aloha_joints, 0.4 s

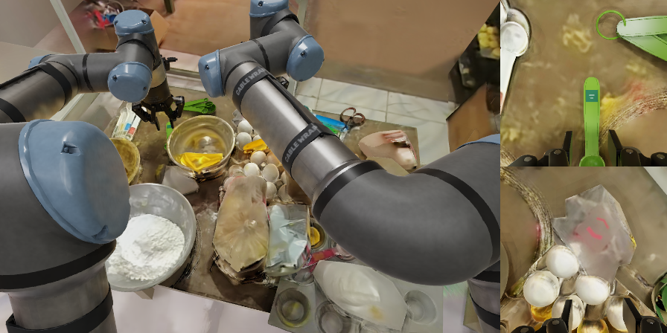R joints -58 -141 -47 -82 90 -8, 765 12 100, -1 0 -100, 64 -77 0, 49. L joints -81 -131 -73 -66 90 -6, 751 289 52, 0 0 -100, 25 -97 0, 37. Camera 158 2 741, 56 4 -83, 8 -100 0
[-1.413, -2.292, -1.266, -1.156, 1.571, -0.097, 0.42, -1.013, -2.464, -0.826, -1.429, 1.572, -0.143, 0.56]

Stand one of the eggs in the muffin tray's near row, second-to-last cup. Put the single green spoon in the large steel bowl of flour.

[-1.415, -2.302, -1.268, -1.146, 1.572, -0.099, 0.41, -1.011, -2.471, -0.838, -1.412, 1.572, -0.143, 0.57]
